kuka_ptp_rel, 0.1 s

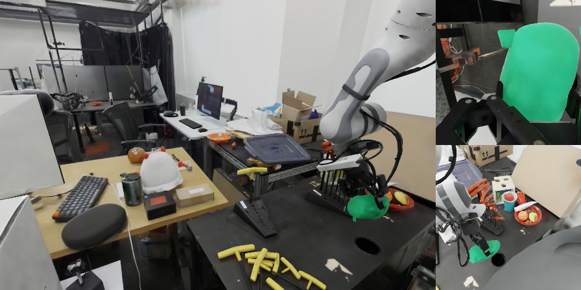R joints 11 34 -28 -127 13 126 75, 362 -134 188, -53 9 -85, 82 -21 -53, 65. Camera 251 600 611, 71 -61 -36, -65 -76 1

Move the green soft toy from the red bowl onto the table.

PTP_REL {A1 0.52, A2 2.56, A3 1.76, A4 2.55, A5 0.67, A6 -1.89, A7 1.46}
GRIP(24.0)
